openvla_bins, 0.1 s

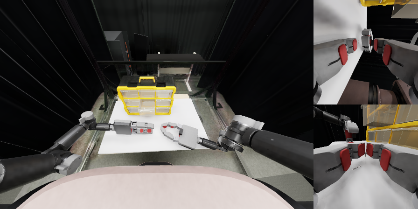R 33 173 682, -92 -26 30, 39 -69 61, 10. L -34 182 656, 99 8 13, 15 -65 -74, 60. Base. Camera 669, 0 -66 -75

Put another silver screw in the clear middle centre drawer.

126 129 126 128 128 128 23 129 128 128 128 128 128 144 128 128 128
